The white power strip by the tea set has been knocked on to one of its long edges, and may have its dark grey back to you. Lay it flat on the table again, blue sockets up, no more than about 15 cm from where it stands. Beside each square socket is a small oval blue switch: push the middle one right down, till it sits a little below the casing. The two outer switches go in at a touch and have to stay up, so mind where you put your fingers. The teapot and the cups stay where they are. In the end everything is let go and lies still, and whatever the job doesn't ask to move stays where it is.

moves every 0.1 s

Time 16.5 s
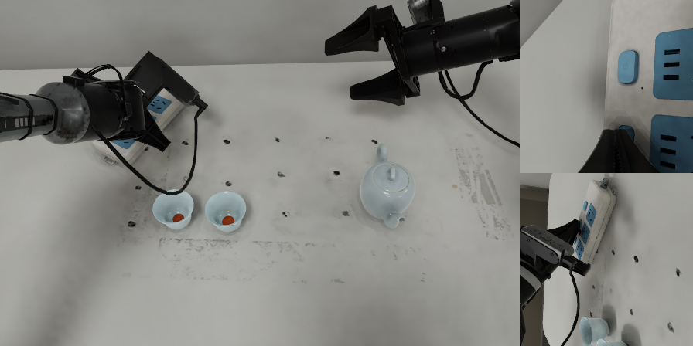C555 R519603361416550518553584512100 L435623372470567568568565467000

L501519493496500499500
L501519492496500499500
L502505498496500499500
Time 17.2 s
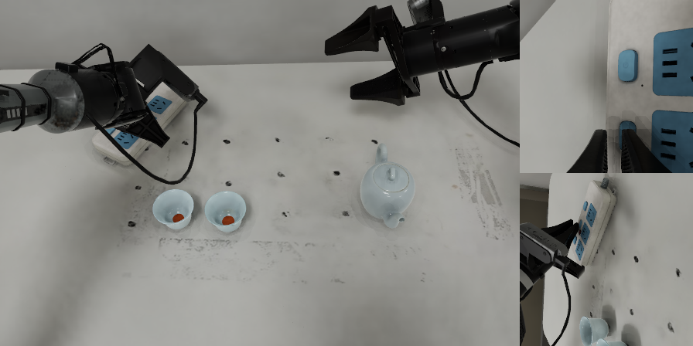C555 R519603361416550518553584512100 L435620371470571564569562462011

L502469500501499499516
L504472500502499499530
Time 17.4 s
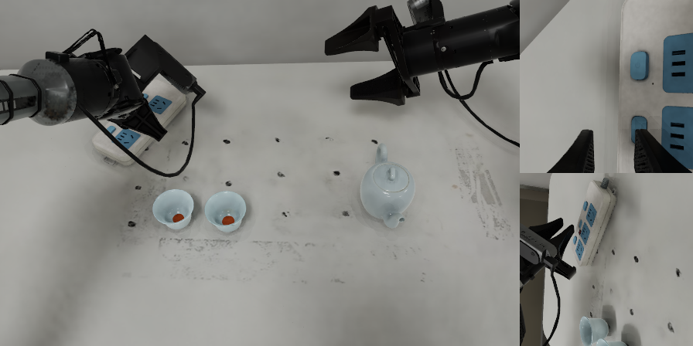C555 R519603361416550518553584512100 L435617371471572563569562462028

L504474499502499500521
L505475498502499500530
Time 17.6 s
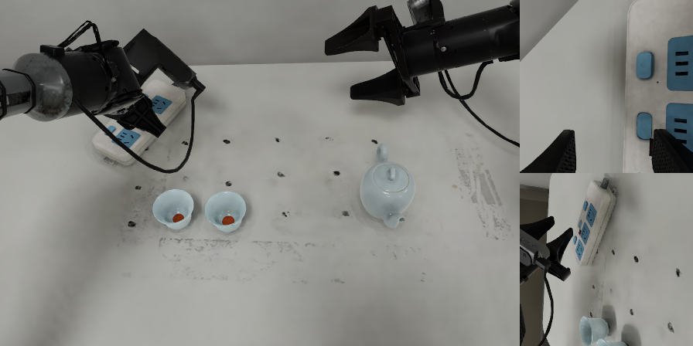C555 R519603361416550518553584512100 L435614370470571563569562463048

L505475498502500499522
L505475496502500499531
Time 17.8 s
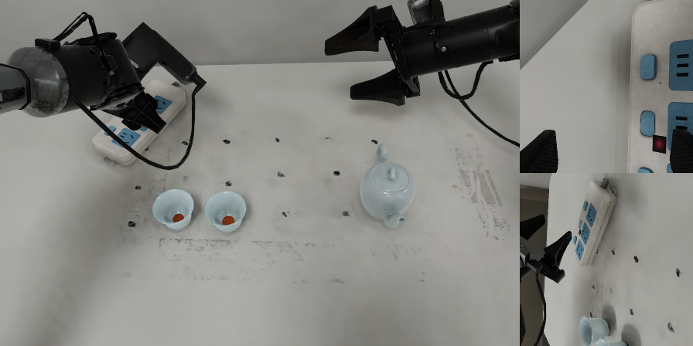C555 R519603361416550518553584512100 L436611370470571564569562463069

L505476495501499499522
L505480493501499500525
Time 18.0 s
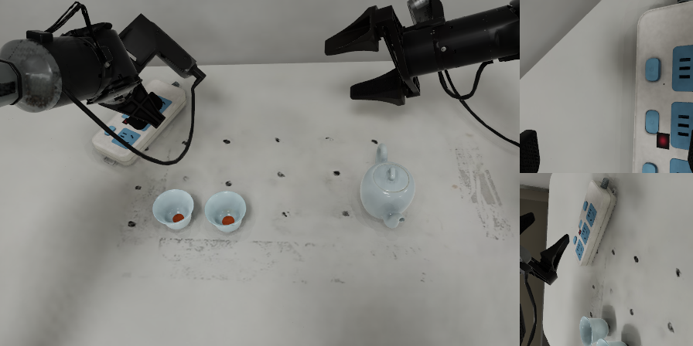C555 R519603361416550518553584512100 L437608369470571564569562463088

L505483493501499500516
L504487495501500500508
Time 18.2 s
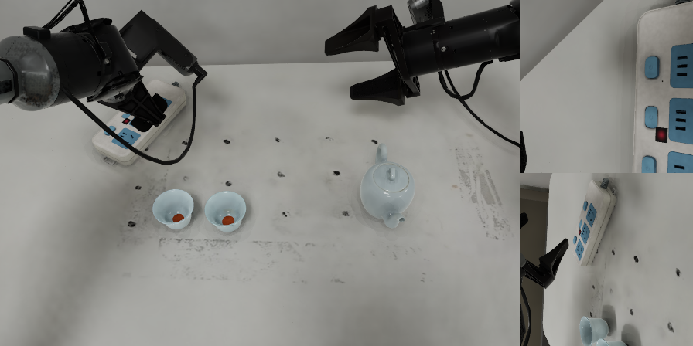C555 R519603361416550518553584512100 L437606368470571564569562463099

L502490498
L501493499
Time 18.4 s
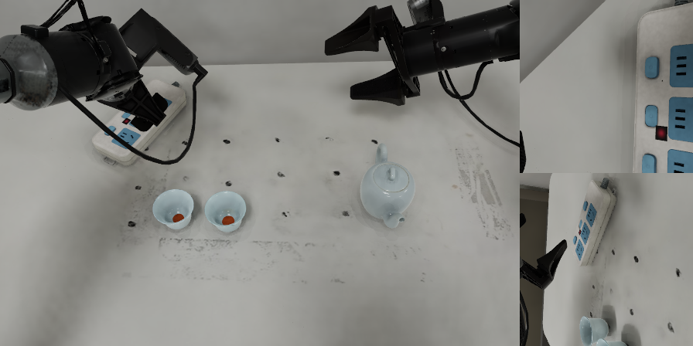C555 R519603361416550518553584512100 L437605368470570564569562463099

L501494500
L501494500
L501494500
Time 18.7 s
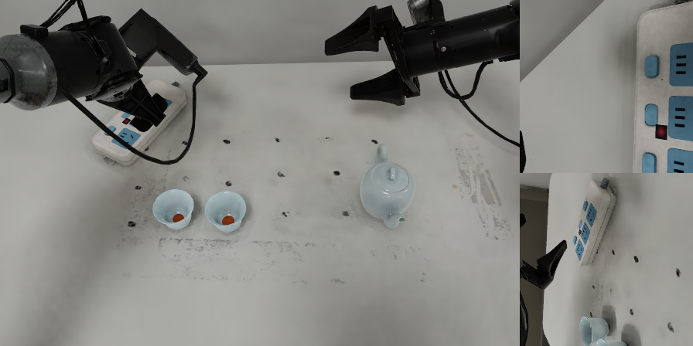C555 R519603361416550518553584512100 L437605368470571564569562463099

L501495500
L501495500
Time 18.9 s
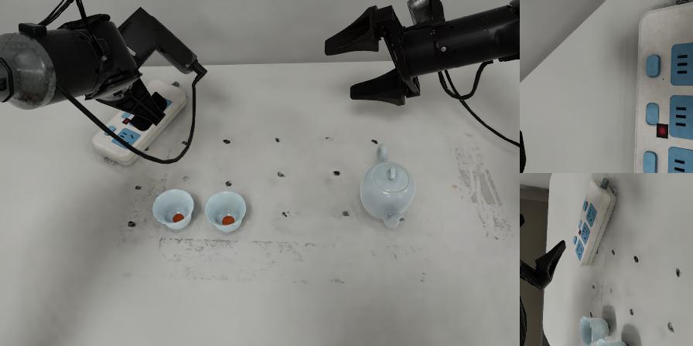C555 R519603361416550518553584512100 L437604368470570564569562464099

L501497501
L501498501
